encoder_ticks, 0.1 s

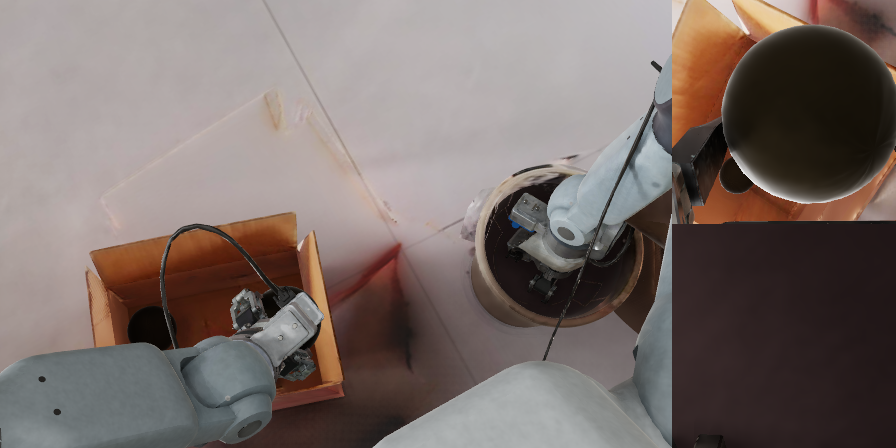R joints 15 44 -132 89 108 -14 -2, 167 -356 38, -24 11 -96, 41 -89 -20, 47. L joints -55 -61 117 -137 -97 22 -28, 291 52 333, 25 -28 -93, -95 -24 -19, 87. Camera 121 63 1446, 22 -12 -97, -47 -88 0
2213,2553,545,3064,3279,1887,2027,47,1425,1355,3383,489,943,2298,1725,87

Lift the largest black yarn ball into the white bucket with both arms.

2204,2557,548,3055,3280,1890,2025,64,1426,1346,3380,487,933,2294,1718,47
